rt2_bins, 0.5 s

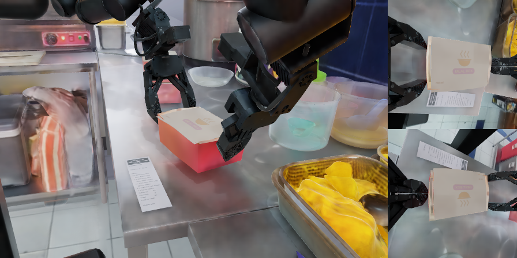R 289 -358 77, -5 48 -88, 100 7 -1, 0. L 271 -149 65, 4 -47 -88, -100 -10 1, 75. Camera -42 -861 399, 41 81 -41, 90 -44 3

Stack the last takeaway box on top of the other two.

0 131 157 158 127 128 122 255 136 158 157 127 127 121 71
